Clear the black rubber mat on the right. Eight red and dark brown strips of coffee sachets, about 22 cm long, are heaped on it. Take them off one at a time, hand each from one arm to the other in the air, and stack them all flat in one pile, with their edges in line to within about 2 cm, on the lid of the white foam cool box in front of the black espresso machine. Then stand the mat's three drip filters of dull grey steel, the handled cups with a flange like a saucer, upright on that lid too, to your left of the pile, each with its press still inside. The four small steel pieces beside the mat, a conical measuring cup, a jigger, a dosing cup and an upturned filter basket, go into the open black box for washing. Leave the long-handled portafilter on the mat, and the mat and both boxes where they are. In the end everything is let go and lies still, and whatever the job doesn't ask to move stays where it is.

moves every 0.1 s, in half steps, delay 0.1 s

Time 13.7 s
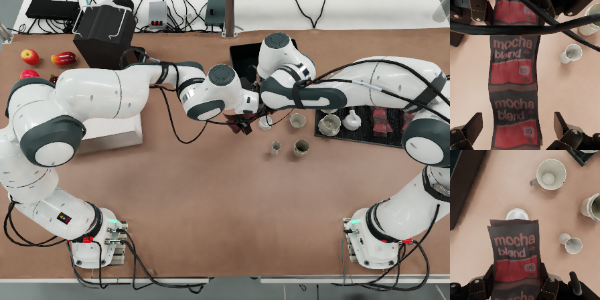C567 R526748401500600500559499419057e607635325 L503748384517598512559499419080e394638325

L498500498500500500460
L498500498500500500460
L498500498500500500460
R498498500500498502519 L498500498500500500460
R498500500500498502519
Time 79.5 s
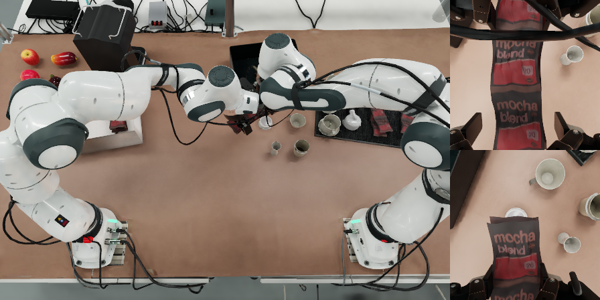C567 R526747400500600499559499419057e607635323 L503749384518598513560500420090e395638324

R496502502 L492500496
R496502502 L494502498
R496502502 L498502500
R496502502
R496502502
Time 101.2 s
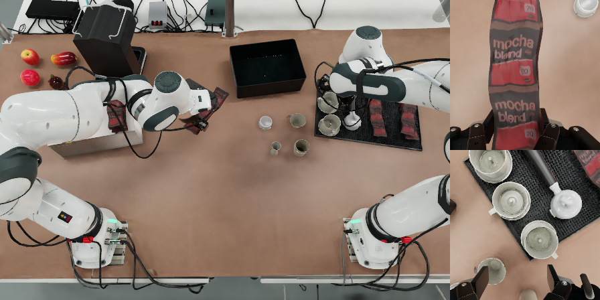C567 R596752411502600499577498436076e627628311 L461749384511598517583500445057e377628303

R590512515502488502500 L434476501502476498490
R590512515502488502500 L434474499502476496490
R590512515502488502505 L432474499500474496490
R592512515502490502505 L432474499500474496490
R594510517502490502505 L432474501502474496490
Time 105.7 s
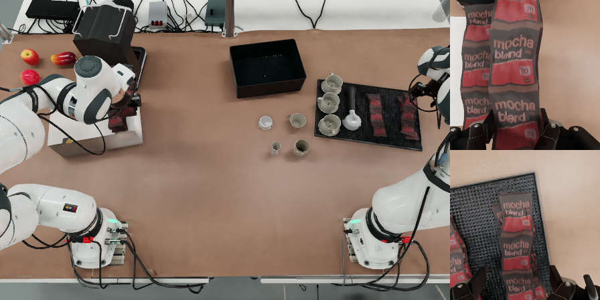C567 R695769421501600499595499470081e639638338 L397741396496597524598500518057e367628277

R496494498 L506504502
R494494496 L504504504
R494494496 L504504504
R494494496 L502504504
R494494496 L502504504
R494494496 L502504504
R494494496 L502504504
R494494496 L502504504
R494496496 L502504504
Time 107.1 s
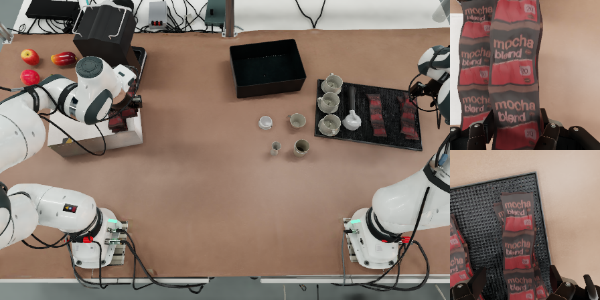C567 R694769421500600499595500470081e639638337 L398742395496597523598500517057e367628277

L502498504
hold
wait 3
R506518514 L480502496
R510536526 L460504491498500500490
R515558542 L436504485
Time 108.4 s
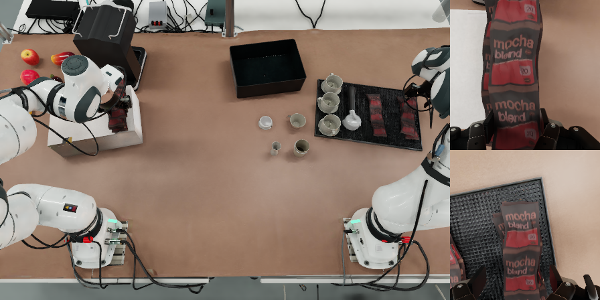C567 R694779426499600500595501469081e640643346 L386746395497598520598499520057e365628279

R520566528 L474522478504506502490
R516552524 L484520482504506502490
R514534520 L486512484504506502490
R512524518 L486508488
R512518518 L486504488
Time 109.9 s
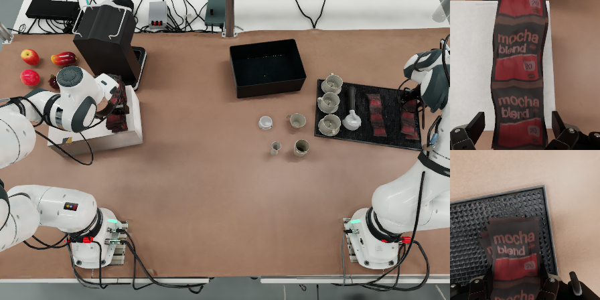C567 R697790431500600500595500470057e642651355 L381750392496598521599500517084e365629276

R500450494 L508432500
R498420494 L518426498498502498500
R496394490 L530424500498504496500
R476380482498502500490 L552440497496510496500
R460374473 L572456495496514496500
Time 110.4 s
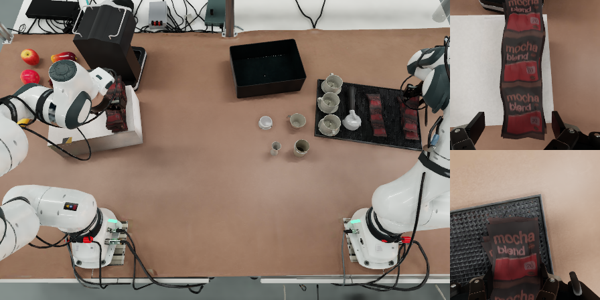C567 R698784433500600502595501470057e642649353 L381741392495597523599501515084e364631269

R432394465494508500490 L586474493494516496500
R411418457494510500490 L592486493494518494500
R397442449494512500490 L592492493492518494500
R391458444494514498490 L590492493492518494500
R391464442494514498490 L590494495492518494500
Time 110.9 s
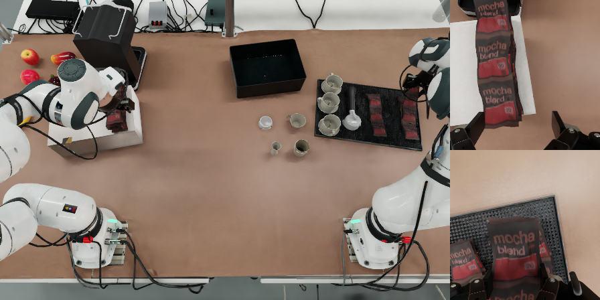C567 R687771434499600502595502467057e638642344 L392737390497597525600502505084e363632266

R395466445494514498490 L592496497492520496500
R399464449496514496490 L594498499492520496500
R401464451498514496490 L598500499490520496500
R401464453500514496490 L600502501490520494500
R399464453500514496490 L600504503488520494500
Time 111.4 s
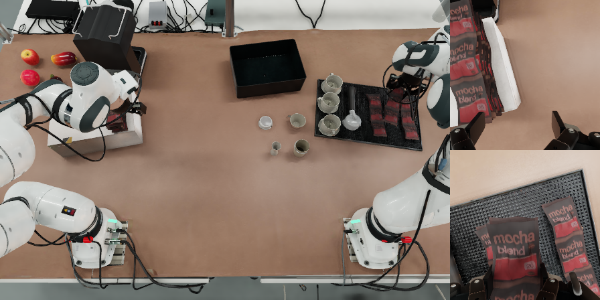C567 R669768430499600500592501461057e633637337 L403736388500597526600502493084e362631267

R399464453500514498490 L600506503488520494500
R399464455500514498490 L602506503490518496500
R399464455502514498490 L604508503490518496500
R401466455500512496490 L604508503490520496500
R401466455500512496490 L606508503490520494500
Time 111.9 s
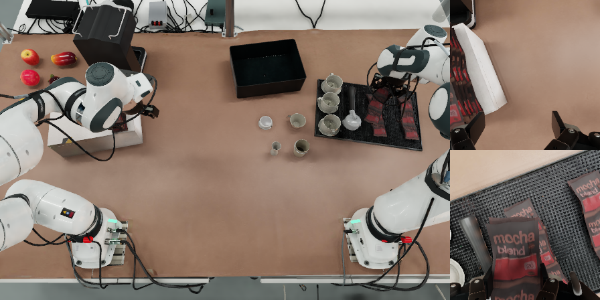C567 R651766428498600499589501454057e630634331 L415736386502597525598503481084e362630271

R403466455500512496490 L606508503490520494500
R403466455502514496490 L606508503490518494500
R405466453502514496490 L606508503490518494500
R407466453500514496490 L608508504490520494500
R407468453500512496490 L608510502490520494500
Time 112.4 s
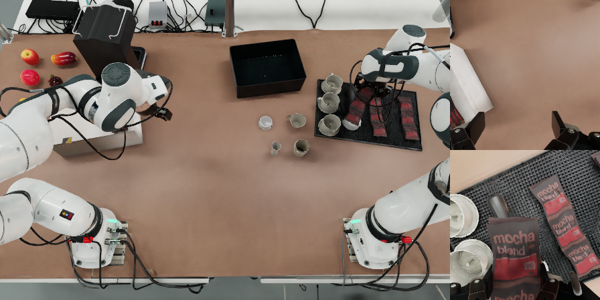C567 R632763425498600499585501448057e628632326 L428736385504597524595503469084e364629277

R409468453500512496490 L608510502490520494500
R411468453500512494490 L608510500490520494500
R413468451500514494490 L608510500490520494500
R415466451500514494490 L610512500490520494500
R415466451500514494490 L610512498490518494500
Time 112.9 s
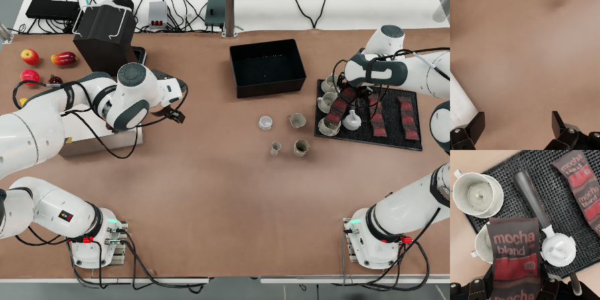C567 R613761423498600500582502442057e626631323 L440735384507597523590503457084e366627282

R417466451498512494490 L610512498490518496500
R419466451498512494490 L610512498490518496500
R421466453498514494490 L608512498490520496500
R421464457500514494490 L606514499492520496500
R421462461500514494490 L606514499492520496500
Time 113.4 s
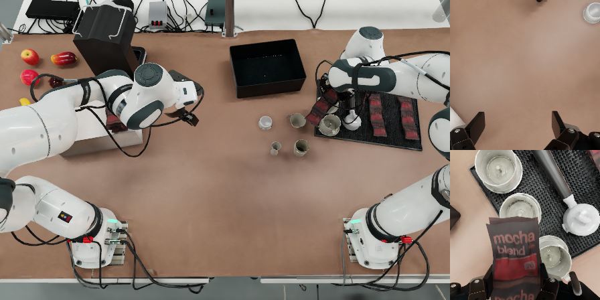C567 R595759419497600500578502437057e623631321 L453735383510597521585502447084e370627289

R421462463500514494490 L606514499492520498500
R420462465498514492490 L606514499492520498500
R420464465498514492490 L606514499492520498505
R420466469498514492490 L604516499494520500505
R422470471500514492490 L602518501494520500500
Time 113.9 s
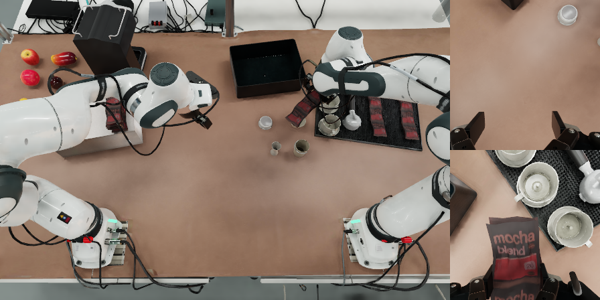C567 R577755415496600500573502432057e620631320 L466735381514597519578501437087e374627295

R422474475500514492490 L602518499494520500500
R422478477500514490490 L602518499492520500500
R420482479498514490490 L602518499494520502500
R420484483498514490490 L602518499494520502500
R420484485500514490490 L600518497492520502500
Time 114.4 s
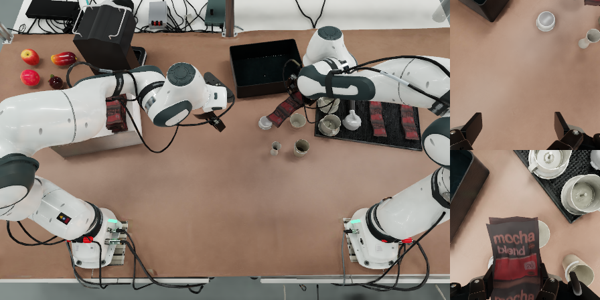C567 R559751411496600500568503427057e617631320 L479735380517597518569501428090e379628302

R420484487500514490490 L598526499492520502500
R420484485500514490490 L596532503492518504500
R420484483500514488490 L590544509492514504500
R424484481502512488490 L586552513492510504500
R450486485502510488490 L568548511492506504500
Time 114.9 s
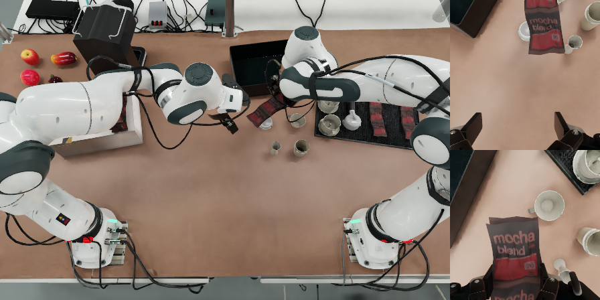C567 R542749408495600499563502422057e612633323 L491737380519597516561501421090e385630310

R458488481502508490490 L560550513492502504500
R468490480502508490490 L554550515494500502500
R472490480502506490490 L550548515494498502500
R478490480502506490490 L546544513494498502500
R482490480504504488490 L544540511494496500500
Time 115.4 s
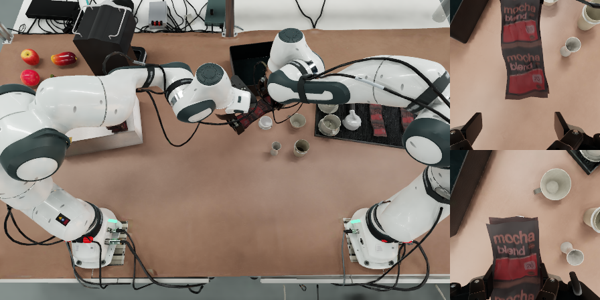C567 R531749405495600498561501421057e608634324 L496742382518597514558501418090e389633317

R488490482504504488490 L542538511496496500500
R492490484504504488490 L540536511
R496490486504504490490 L540534509
R498492488504504490490 L540534509496494500500
R498492488504504490490 L538534509496494500500
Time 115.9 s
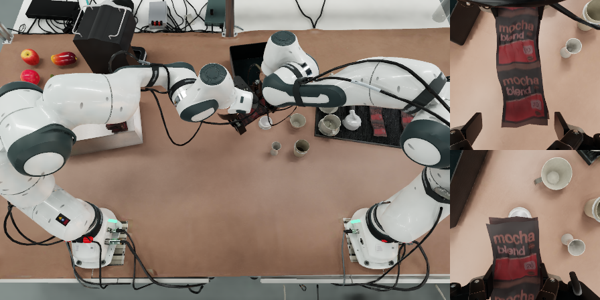C567 R526748402496600498561501421057e607635324 L498744383518598513557500418090e391635320

R496492488504504490490 L538534509496494500500
R500492490504504490490 L536532509496494500500
R504492492504504490490 L534530506498492500500
R510492496504504490490 L534528506498492500500
R512492498504504490490 L532526504498492500500
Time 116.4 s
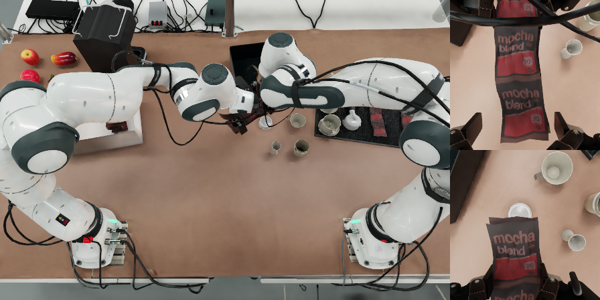C567 R524749401495600498561501421057e606635324 L499746384518598513557500418090e392635321

R512492498504504490490 L532526504496494500500
R510492496504504490490 L528526502496494500500
R506492496502504494490 L520524502
R504494496 L510518502
R504496500 L502508502
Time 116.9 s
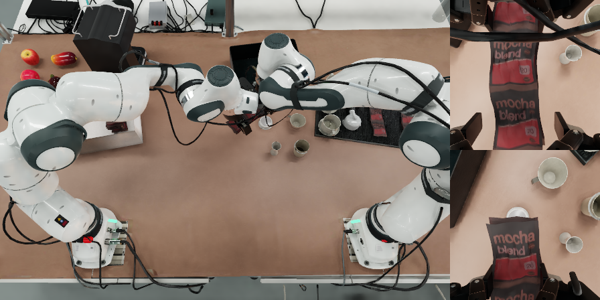C567 R525748400500600499560500420057e606635324 L503749384518598512559499419090e395637323

R506498500
R506498500 L494492500
R506498500 L492490498
R506498500 L492492496
R506498500 L490494496
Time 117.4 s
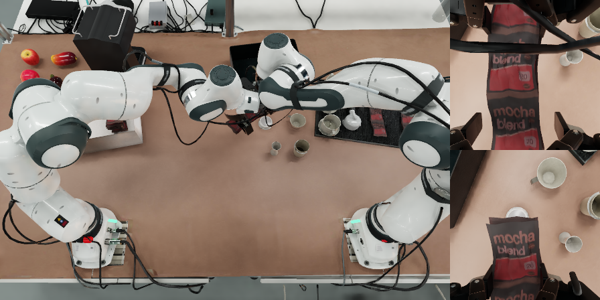C567 R525748400500600499559499419057e606635324 L504750385518598512560499420090e396639325

R504498500 L490494496
R504498498 L490494496
L490496494
L490498494
L490500494
L492502494
L496502496
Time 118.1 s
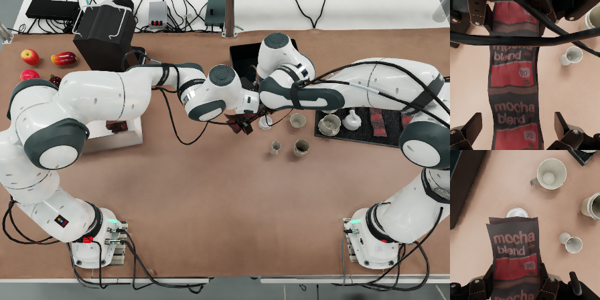C567 R526748401500600500559500419057e606635324 L503749384518598512560499420090e395638324

hold
hold
hold
hold
hold
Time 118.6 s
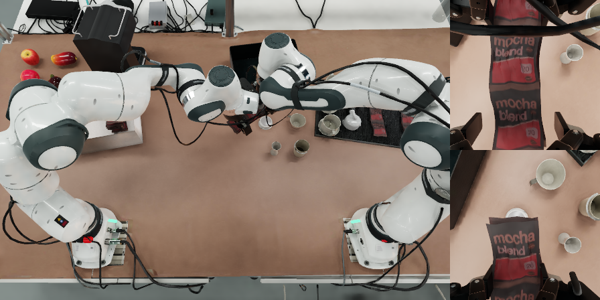C567 R526747400500600500559499419057e606635324 L503749384517598512560499420090e395638324

hold
hold
L502500502500500500460
L502500502500500500460
L500500502500500500460
L500500502500500500460
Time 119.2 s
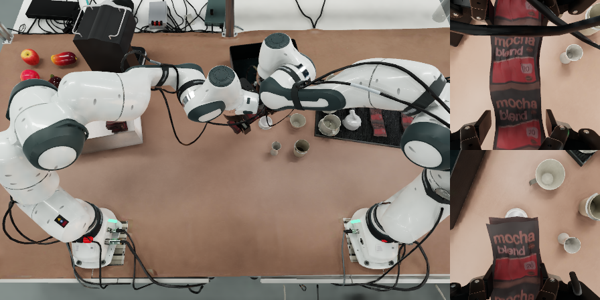C567 R526747400500600500559499419057e606635324 L503749384517598512559499420065e395638324

L500502504500500500460
L500502504500500500460
R498500500500500500519 L500502504500500500460
R498502500500500500519
R498502500500500500519
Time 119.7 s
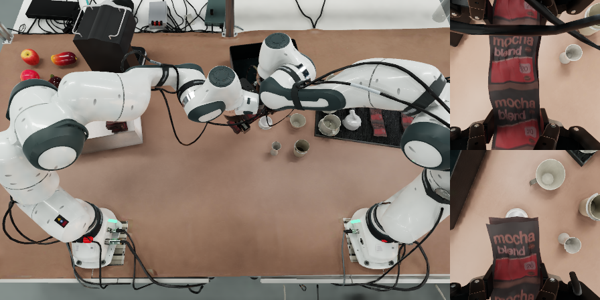C567 R526747400500600500559500419059e606635323 L503749384517598512559499420057e395638324

R498502500500500500514
R512488512 L490500490
R528474522 L478500478
R552464533500498500500 L462500465
R571458539500494500500 L447496457
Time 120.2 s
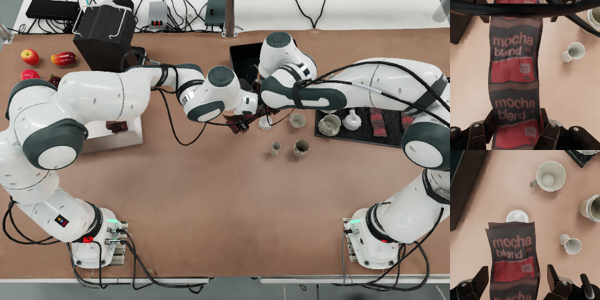C567 R527746402500600500559500419076e607634323 L501750383516598512560499420057e394637323

R586472533498490500500 L435488459502498496490
R594488523498488500500 L427482459502494496490
R596508511496484500500 L420480469500488494490
R596520501496482500500 L418478477500484494490
R592524499498482502500 L418478489502480494490
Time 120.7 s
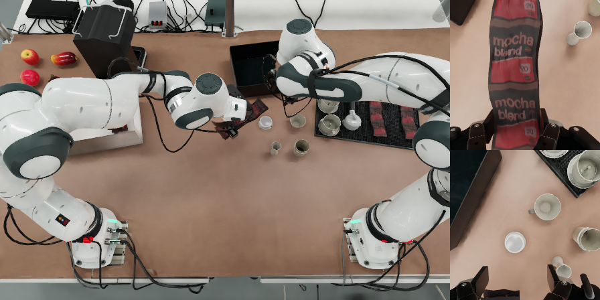C567 R543742409501600501565500424076e613632321 L490751378514598512562501422057e389633317

R590526501498482504500 L420478497502478494490
R590526503500482504500 L422480503502474492490
R590524503500482506500 L424480505502472492490
R588524505500482506500 L426480507502472492490
R588522505500482506500 L426478507502472492490
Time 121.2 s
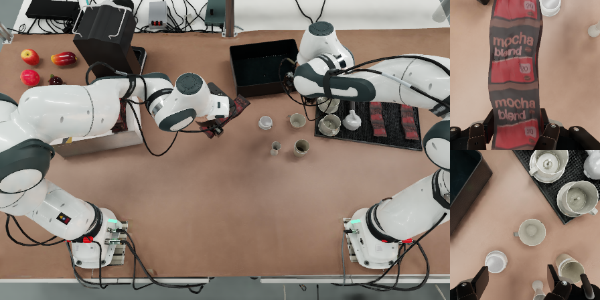C567 R561747410503600500573498432076e618630318 L476749379512598514572501430057e382629309

R586522505500482506500 L428478507502472492490
R586522505500482506500 L428476509502470492490
R586522505500482506500 L428476509502470492490
R586522505500482506500 L428476509502470492490
R586520507500482506500 L428478507502470492490
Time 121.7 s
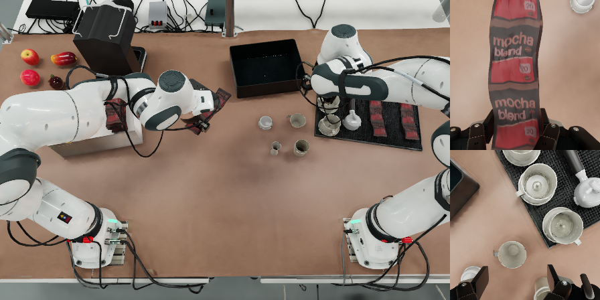C567 R579751412503600499581497442076e622629316 L462748382509598516582502443057e377628302

R586520507502482506500 L426478507502470492490
R584520509502482506505 L426478505502472492490
R584520509502482506505 L426476505502472492490
R586520509502482506505 L428476505502472492490
R586520509502482504500 L428474505502470492490
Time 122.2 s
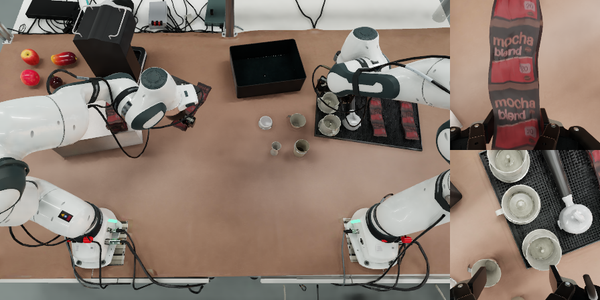C567 R596755414502600499588497452081e625629316 L448747385507598518590502457057e373627296

R586520509502482504500 L428476505502470494490
R586520509502482504500 L428476505502470494490
R588522511502482504500 L426476505502470494490
R588522513502482504500 L426476505502472494490
R588524515502482504500 L426476503500472494490
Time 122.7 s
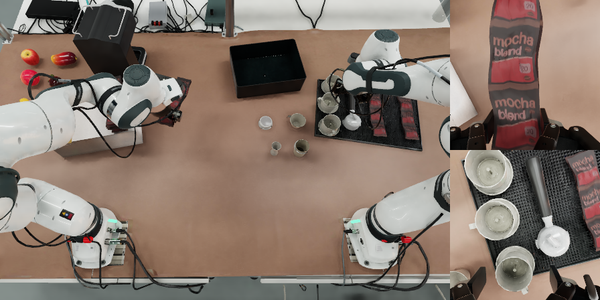C567 R614759416502600499593498463081e628629316 L434745388504598520596502473057e370627290

R588528517502482504500 L426476503500472494490
R588530519502484504500 L428476503502472494490
R588534521502484504500 L430476505502470494490
R588538523500484502500 L430476505502470494490
R588540525500484502500 L428476505502472494490
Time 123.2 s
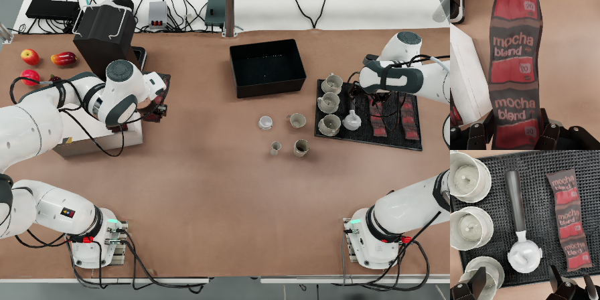C567 R631761416501600500597499475081e630629317 L420744391500598521599502489057e368627284

R588542527500482502500 L428476505502472494490
R588540531500484502500 L430476505502474494490
R566532531500488502500 L450478501502480494490
R560530533500490502500 L458480501504482496490
R552528533500492502500 L464480499504484496490
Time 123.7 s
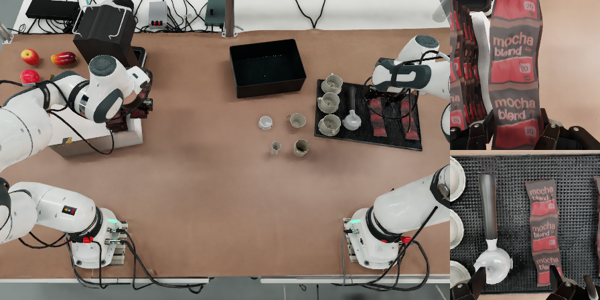C567 R646766417501600499599499486081e632630321 L408742393498598520600501504057e367628281

R550526531502492502500 L464482499504484496490
R546526529502494502500 L466482500502486496490
R540524527502494502500 L470482500502488496490
R536522527 L476482500504490496490
R530520526500496500500 L482482500504492496490
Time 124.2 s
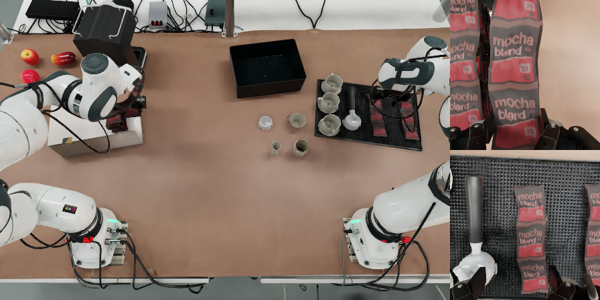C567 R654768418501600500600499492081e632632325 L402742394497598520599501511057e367628279

R530520526 L484484498504492498490
R528520526500496500500 L484484498504492498490
R528520524 L482484498504492498490
R528520524 L482482498504494498490
R522518522 L486482498504496498490
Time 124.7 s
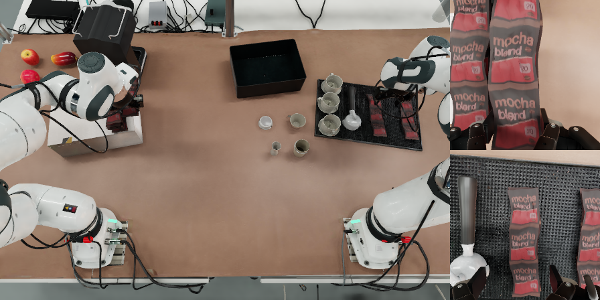C567 R657768419501600499600499495081e633632326 L399741395496598520599501515057e367628279

R518518522 L490484498
R512516522 L494484496
R510516520 L494484496
R510514520 L494484496
R510514520 L496486496
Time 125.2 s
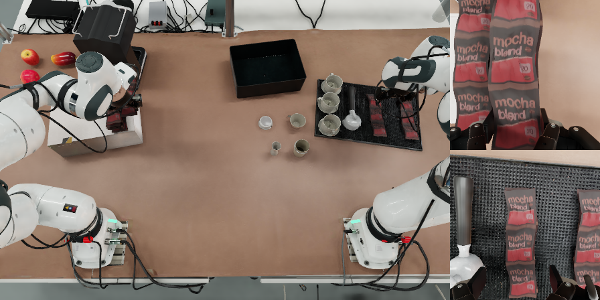C567 R658769420501600499600499495081e633633327 L398741395496598520599500516057e367628278

R510514518 L498490496
R508512514 L502494496
R504508508 L504500496
R500502504 L506502498
L506504500
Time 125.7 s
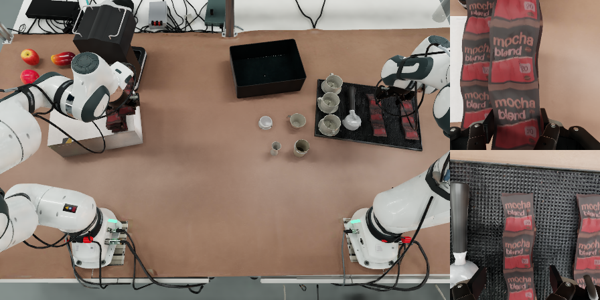C567 R660771422501600499600499494081e633634331 L397739394497597522599500517057e366629275

R498494498 L504504502
R496494496 L502502504
R496494496 L502502504
R496494496 L502502504
R496494494 L502502504
R496494494 L502502504
R496494494 L502502504
R496494494 L502502504
R498514508 L484502500
R498532520 L464502495
R499558536 L442502489
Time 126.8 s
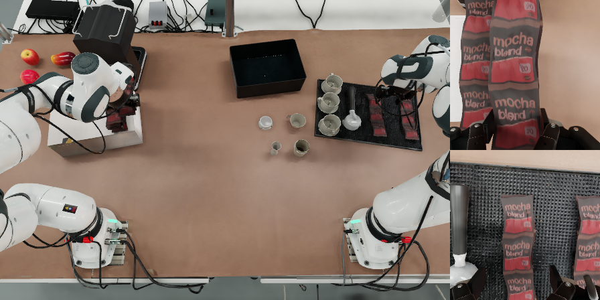C567 R660771423500600500600500494081e632635332 L397739394497598522599499517057e365629275

R503580550 L424502483
R507602556 L420510479
R509616558 L418514477
R511608548 L438518479
R509596536 L460520485504504500490
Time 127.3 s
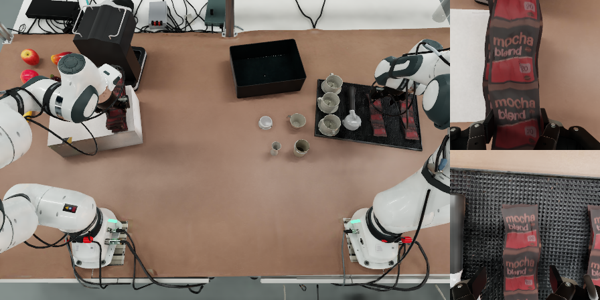C567 R659781428499600501600501494081e631639340 L386742393497598519598500519057e364629274

R508576526 L478520492506504500490
R506560520 L486520498506506500490
R504542516 L488514500506506500490
R504530514 L488508502506506502490
R502522514 L488506502504506502490
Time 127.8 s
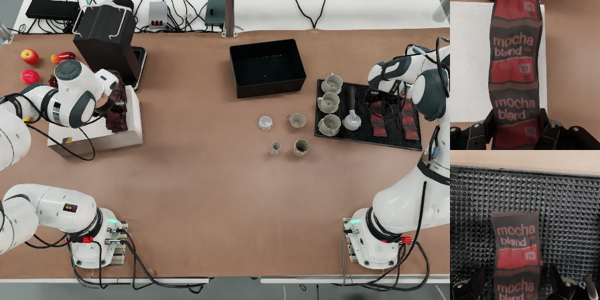C567 R660791430500600500600500494081e631645349 L384745391497598519598499519057e363629273

R502520514 L488504502504506502490
R502520512 L488504502504504500490
R502518508 L488504502504504500490
R502512504500500500460 L490504500504504500527
R502504502500500500460 L492504498502502500527
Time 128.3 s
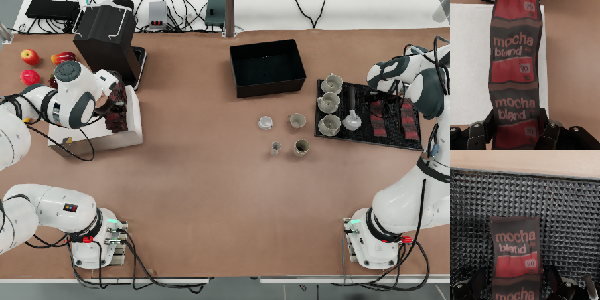C567 R660793432500600500600500494081e631646351 L383746392497598520598499518057e364629273

R500496500500500500460 L496502496502502500527
R500500500500500500460 L500500500500500500520
R500500500500500500460 L500500500500500500507
R500500500500500500460
R500500500500500500460 L504498502
